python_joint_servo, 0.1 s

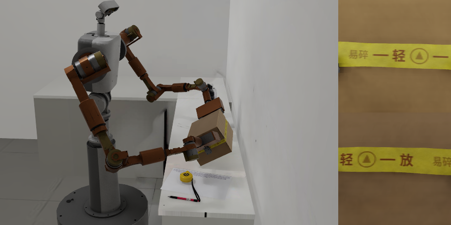R joints 123 -64 -107 -78 93 51 84, 619 -196 146, 35 83 -43, -85 8 -53, 84. L joints 49 91 -76 -74 -68 59 -89, 643 91 144, 19 -88 -43, 85 -7 52, 84. Base. Head -10 50. Camera 576 -1908 934, -9 94 -34, 100 9 0
right.servo_j([2.148, -1.119, -1.872, -1.363, 1.624, 0.887, 1.459])
right.gripper.move(0.084)
left.servo_j([0.862, 1.585, -1.321, -1.286, -1.188, 1.034, -1.546])
left.gripper.move(0.084)
base.move(0.000, 0.000, 0.000)
head.move(-0.174, 0.870)

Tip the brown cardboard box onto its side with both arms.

right.servo_j([2.199, -1.119, -1.883, -1.295, 1.660, 0.950, 1.464])
left.servo_j([0.848, 1.585, -1.317, -1.274, -1.171, 1.044, -1.616])
